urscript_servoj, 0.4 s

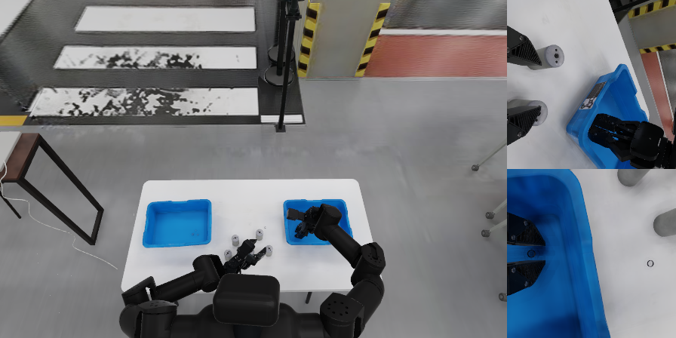R joints -52 -42 72 -72 -5 29 58, 500 -251 25, 4 26 -96, 99 -17 0, 18. L joints -25 35 -68 -109 45 26 26, 415 -56 89, 63 -55 -54, -67 -75 -2, 51. Camera -91 -1 1458, 56 -2 -83, -1 -100 1
servoj([-0.9119, -0.7362, 1.2554, -1.2518, -0.0849, 0.5009, 1.0036]) # right
rq_move(212) # right
servoj([-0.4331, 0.6116, -1.1862, -1.8974, 0.7817, 0.4452, 0.4532]) # left
rq_move(133) # left

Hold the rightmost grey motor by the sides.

rq_move(210) # right
servoj([-0.2442, 0.4610, -1.2018, -1.8911, 0.6921, 0.3484, 0.7972]) # left
rq_move(131) # left
